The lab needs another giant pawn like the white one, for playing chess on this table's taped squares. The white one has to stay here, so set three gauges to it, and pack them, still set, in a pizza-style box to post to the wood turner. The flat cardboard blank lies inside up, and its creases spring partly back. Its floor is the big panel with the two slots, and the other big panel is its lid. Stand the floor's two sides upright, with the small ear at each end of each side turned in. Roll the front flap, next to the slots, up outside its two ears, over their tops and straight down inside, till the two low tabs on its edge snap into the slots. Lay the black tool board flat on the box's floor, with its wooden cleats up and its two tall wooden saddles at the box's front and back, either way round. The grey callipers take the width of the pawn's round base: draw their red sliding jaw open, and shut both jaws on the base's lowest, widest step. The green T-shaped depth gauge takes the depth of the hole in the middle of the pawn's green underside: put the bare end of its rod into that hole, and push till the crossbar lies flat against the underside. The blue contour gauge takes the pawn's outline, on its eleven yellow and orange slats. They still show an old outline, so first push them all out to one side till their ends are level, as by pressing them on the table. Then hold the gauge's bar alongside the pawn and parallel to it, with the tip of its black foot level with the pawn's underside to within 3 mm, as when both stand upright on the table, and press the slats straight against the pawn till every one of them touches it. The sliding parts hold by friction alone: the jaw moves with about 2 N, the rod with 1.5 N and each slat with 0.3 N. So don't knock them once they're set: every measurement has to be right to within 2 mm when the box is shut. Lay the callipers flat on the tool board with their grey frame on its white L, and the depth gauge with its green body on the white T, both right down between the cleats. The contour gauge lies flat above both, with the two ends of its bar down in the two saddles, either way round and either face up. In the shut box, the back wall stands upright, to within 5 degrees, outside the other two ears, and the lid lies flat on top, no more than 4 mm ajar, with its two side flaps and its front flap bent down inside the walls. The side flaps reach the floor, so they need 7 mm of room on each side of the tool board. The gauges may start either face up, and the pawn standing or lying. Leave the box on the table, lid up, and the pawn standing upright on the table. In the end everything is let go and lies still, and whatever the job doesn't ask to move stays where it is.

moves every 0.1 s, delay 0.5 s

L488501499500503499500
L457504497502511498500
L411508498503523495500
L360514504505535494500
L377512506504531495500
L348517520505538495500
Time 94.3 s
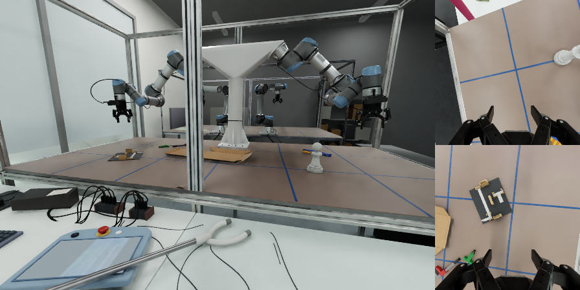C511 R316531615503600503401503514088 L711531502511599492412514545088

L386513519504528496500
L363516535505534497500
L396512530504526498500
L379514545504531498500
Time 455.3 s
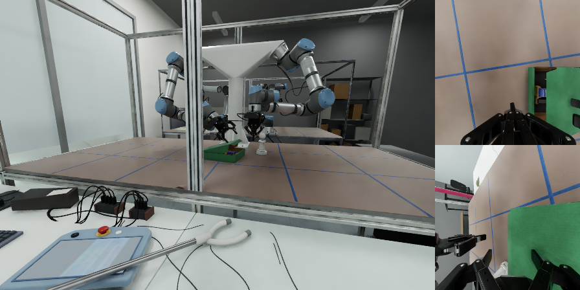C511 R527553558565571471435571528088 L558552544500600500408500540000

R500502500
hold
hold
R494499502
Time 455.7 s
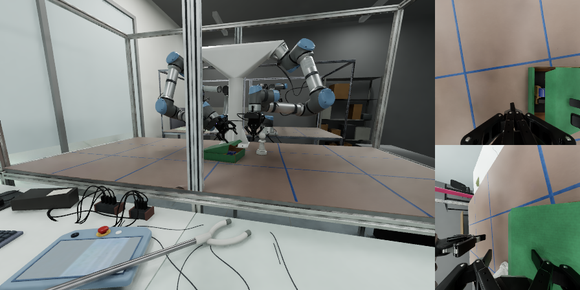C511 R527554558565571471435571528088 L558552544500600500408500540000

R489497505
R484495507
R479494509
R477493508
R481494506
R481497506
R480499507
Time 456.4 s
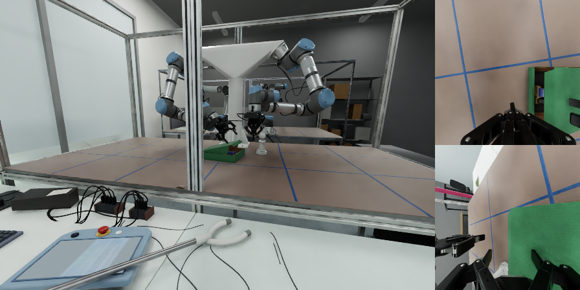C511 R527554559564571471435571528088 L558552544500600500408500540000

R479501508
R477502509
R476502509
R476502509
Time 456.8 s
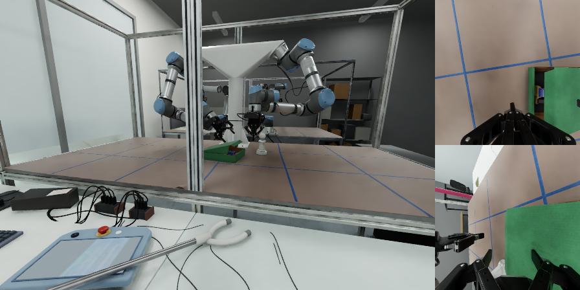C511 R523553561565571471435571528088 L558552544500600500408500540000

R476502509
R481502507
R481502507
R480502507
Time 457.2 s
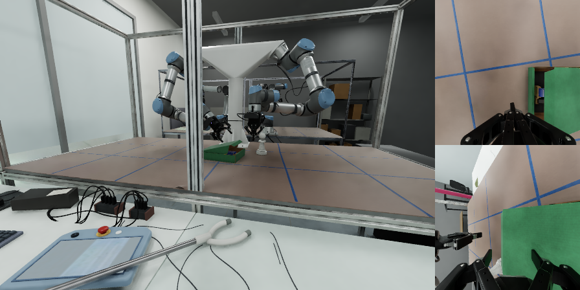C511 R518553563564571471435570528088 L558552544500600500408500540000

R478502508
R477502509
R476502509
R476503510
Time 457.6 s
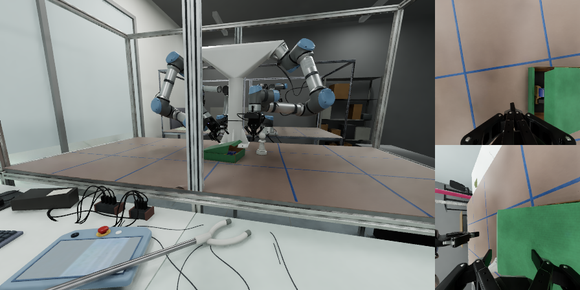C511 R513554565564571471435570528088 L558552544500600500408500540000

R476503510
R481502507
R481502507
R480501507
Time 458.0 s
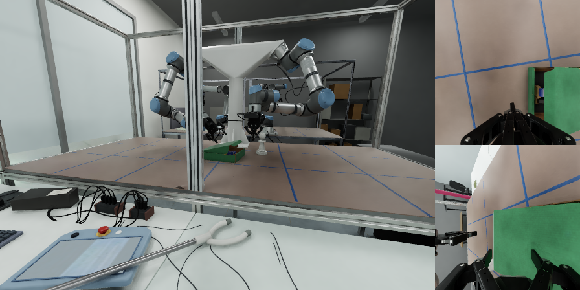C511 R508555567564571471435570528088 L558552544500600500408500540000

R479502508
R477502509
R477502509
R476502509
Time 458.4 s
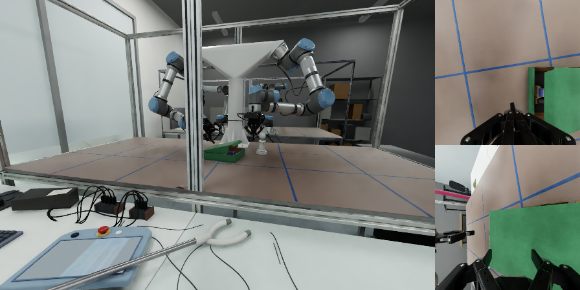C511 R503556569564571471435570528088 L558552544500600500408500540000

R476502509
R481502507
R481502507
R481503508
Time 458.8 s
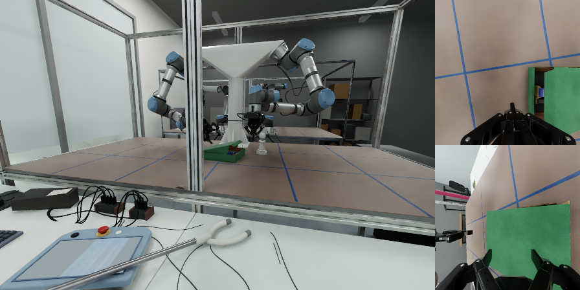C511 R499557571564571471435570528088 L558552544500600500408500540000

R480504508
R478505509
R478505509
R478505509
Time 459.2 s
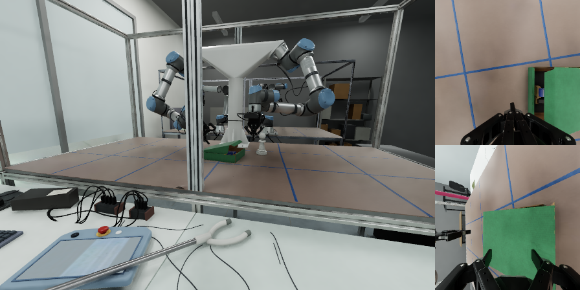C511 R494558573564571471435570528088 L558552544500600500408500540000

R480504508
R484506506
R489508504
R492510502
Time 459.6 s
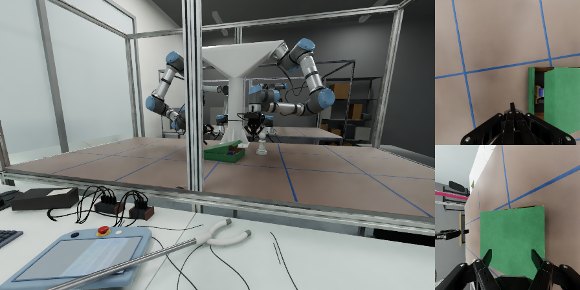C511 R489560575564571471435570528088 L558552544500600500408500540000

R494512501
R495512501
R497512501
R498510501
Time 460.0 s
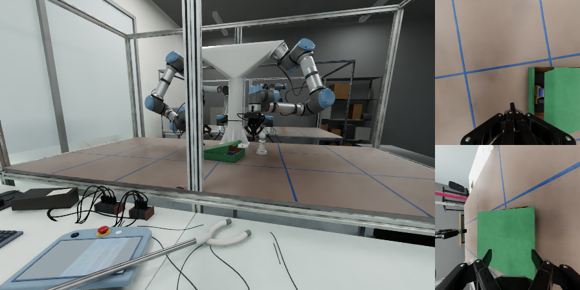C511 R485561577564571471435571528088 L558552544500600500408500540000

R499509501
R499508501
R499507501
R499506500
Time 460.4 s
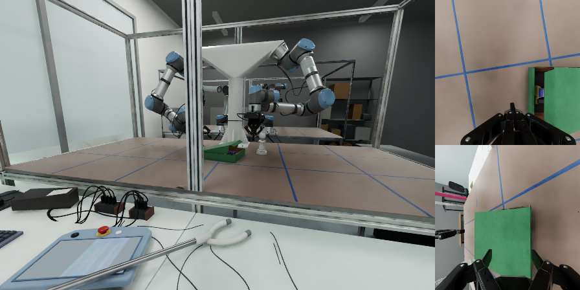C511 R484564577564571471435571528088 L558552544500600500408500540000

R500505500
R501504499
R502503499
R502503499
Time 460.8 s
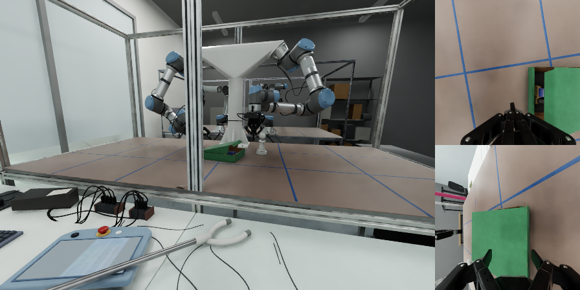C511 R483566578564571471435571528088 L558552544500600500408500540000

R502503499
R502503499
R502503499
R502503499
